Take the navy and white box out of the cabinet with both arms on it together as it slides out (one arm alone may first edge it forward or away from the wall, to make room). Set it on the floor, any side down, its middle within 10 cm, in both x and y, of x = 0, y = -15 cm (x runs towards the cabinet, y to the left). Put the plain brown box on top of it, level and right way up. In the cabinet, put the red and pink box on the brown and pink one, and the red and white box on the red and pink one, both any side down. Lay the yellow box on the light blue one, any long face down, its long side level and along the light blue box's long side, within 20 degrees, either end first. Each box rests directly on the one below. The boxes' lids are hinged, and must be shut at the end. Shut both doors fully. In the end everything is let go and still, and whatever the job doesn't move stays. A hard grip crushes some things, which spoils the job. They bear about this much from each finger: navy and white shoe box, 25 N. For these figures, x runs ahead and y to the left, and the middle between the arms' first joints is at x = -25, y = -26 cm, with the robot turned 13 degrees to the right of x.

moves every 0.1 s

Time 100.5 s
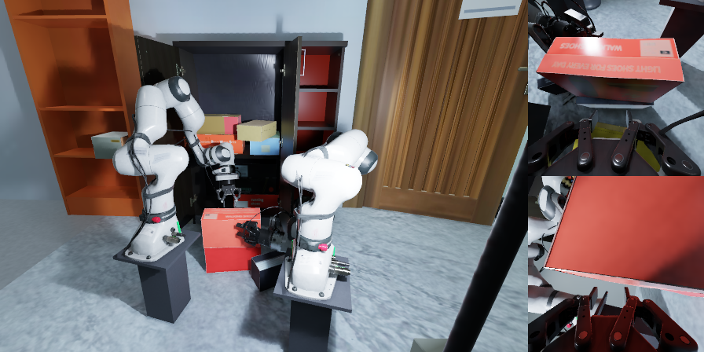C519 R468657508406492533499598521055e588558494 L453653556509588454401503487057e393504528

R523505472505485490500 L487497512505488504500
R518505473505482488500 L483507507506486504500
R514506472506479486500 L480515504508484505500
R510510470506475483500 L476521503510482506500
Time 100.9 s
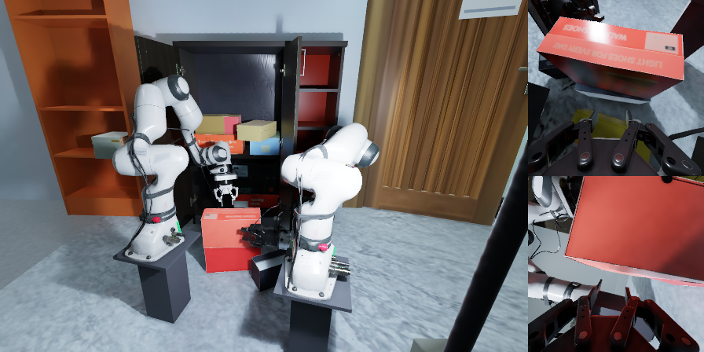C519 R473661503402502522508597524056e587550494 L449655560511591461404500473057e393502527

R509511470507474482500 L473523501511482507500
R510510472507473482500 L472520499511482509500
R512508474508473482500 L473517499510482510500
R516506478508473482500 L473510499509483511500
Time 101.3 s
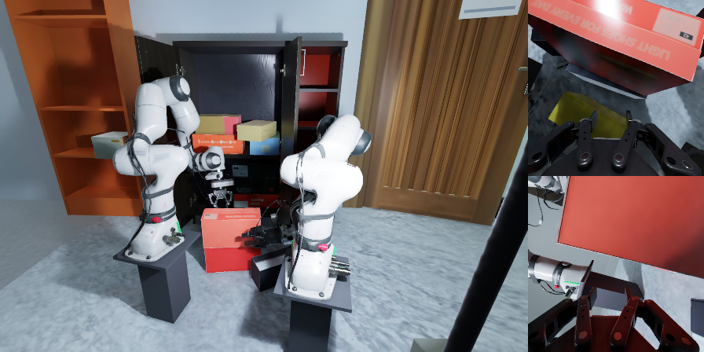C519 R475665497402519502518593532056e579540497 L440662561510596472411496455057e394502526

R520504481508474481500 L473504499507483511500
R525500484508475481500 L470497499506484512500
R528498487508475481500 L468492499504484513500
R531494490508476481500 L466485499503485515500
